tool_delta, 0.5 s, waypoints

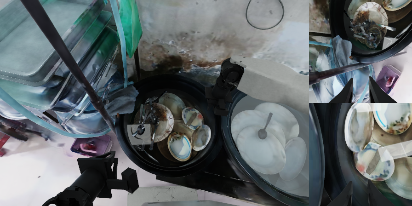R 253 602 314, -5 98 -21, -98 -1 19, 21. L -119 457 81, 23 71 67, 14 66 -74, 21. Base. Head -3 60. Camera 1511, 0 87 49, 100 0 0

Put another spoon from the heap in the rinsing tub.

R494551510501499493499 L500500500500500500501 B500500501 E501500
